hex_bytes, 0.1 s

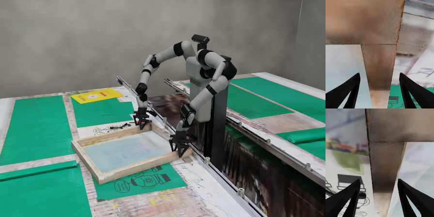R -154 781 1796, -19 98 -10, 53 1 -85, 59. L 78 785 1441, -16 98 -11, 53 -1 -85, 60. Camera 818, 0 34 94, 100 0 0

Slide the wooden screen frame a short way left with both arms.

8067F680B802802809C837FD800809800800800C8E
